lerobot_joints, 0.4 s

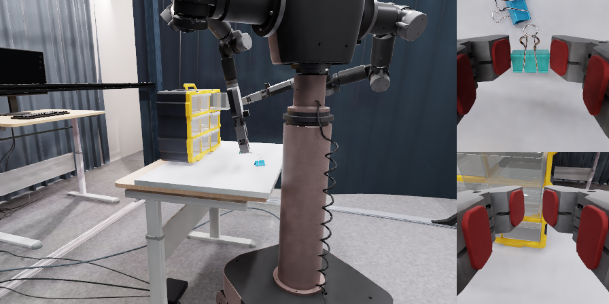R joints -65 64 -144 76 -72 17 -78, 589 -60 249, 54 77 -34, 82 -57 -1, 26. L joints -19 102 41 -82 -134 45 54, 291 76 70, -11 -17 -98, -84 54 0, 38. Camera -808 679 355, 88 -42 -23, -43 -90 0
{"right_j1.pos": -65.2, "right_j2.pos": 64.4, "right_j3.pos": -144.0, "right_j4.pos": 75.6, "right_j5.pos": -71.6, "right_j6.pos": 16.6, "right_j7.pos": -78.1, "right_grip.pos": 24, "left_j1.pos": -18.8, "left_j2.pos": 101.9, "left_j3.pos": 41.0, "left_j4.pos": -81.6, "left_j5.pos": -133.9, "left_j6.pos": 44.7, "left_j7.pos": 53.6, "left_grip.pos": 36}

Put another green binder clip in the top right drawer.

{"right_j1.pos": -66.2, "right_j2.pos": 64.9, "right_j3.pos": -143.3, "right_j4.pos": 75.6, "right_j5.pos": -71.6, "right_j6.pos": 16.6, "right_j7.pos": -79.1, "right_grip.pos": 24, "left_j1.pos": -24.0, "left_j2.pos": 101.7, "left_j3.pos": 39.9, "left_j4.pos": -85.4, "left_j5.pos": -134.0, "left_j6.pos": 43.5, "left_j7.pos": 51.0, "left_grip.pos": 36}
